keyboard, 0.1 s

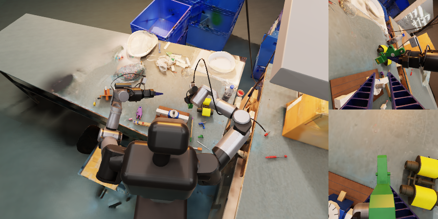R 213 1100 687, -5 87 49, 99 -1 11, 14. L -11 1002 682, 86 37 35, 50 -77 -40, 28. Camera 1221, 1 87 49, 100 -1 0

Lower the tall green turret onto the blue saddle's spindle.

R> f2 x14
